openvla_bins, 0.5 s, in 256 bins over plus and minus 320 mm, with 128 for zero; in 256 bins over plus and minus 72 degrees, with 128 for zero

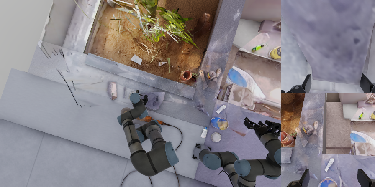R 713 170 987, 14 -43 89, 96 28 -2, 87. L -40 45 1398, 0 5 100, -21 98 -5, 87. Camera 1422, 0 -5 -100

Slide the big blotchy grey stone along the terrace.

128 128 128 128 128 128 255 128 128 128 128 128 128 138
